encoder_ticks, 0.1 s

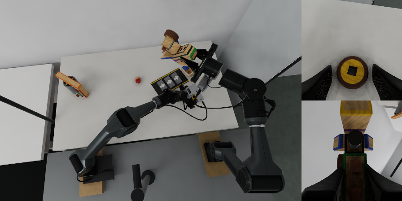R joints -8 63 -64 78 55 78, 311 -158 412, 65 75 -6, -72 59 -37, 31. L joints -62 145 -119 -25 22 34, 303 -263 24, 20 -68 -70, -96 -28 0, 69. Camera -46 -5 908, 37 -2 -93, -9 -100 -2
1953,2765,1322,2940,2673,2938,31,1345,3703,694,1768,2297,2434,69

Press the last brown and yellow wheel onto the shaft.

1953,2765,1322,2940,2673,2938,0,1344,3710,690,1772,2297,2427,69
